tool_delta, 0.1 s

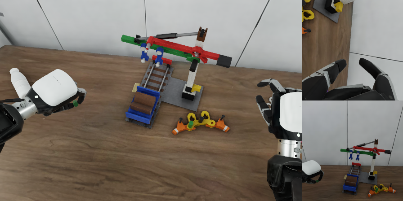R 296 566 326, -15 60 79, -1 -79 61, 22, tips -8 134 177, -5 177 172, -12 129 110, -34 125 105, -51 127 109. L -237 639 330, 7 99 9, 86 -10 50, 12, tips 50 140 168, 46 173 161, 41 132 105, 62 128 97, 78 128 96. Camera 759, -1 88 47, 100 1 0

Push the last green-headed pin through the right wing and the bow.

R500497501500502501505t500500500i500500500 L486520478500488514488t500500500
